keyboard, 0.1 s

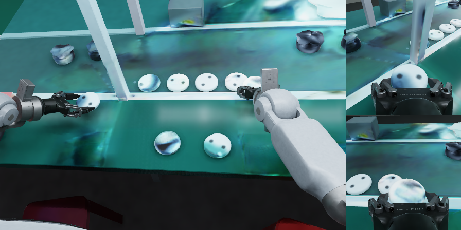R 179 794 682, 2 62 79, 100 1 -4, 85. L -403 792 673, 56 62 55, 71 0 -71, 84. Camera 855, -10 80 59, 99 12 0

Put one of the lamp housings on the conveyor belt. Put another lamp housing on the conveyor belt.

R> d11 f2 w16 x20 L> d3 f1 w26 x18
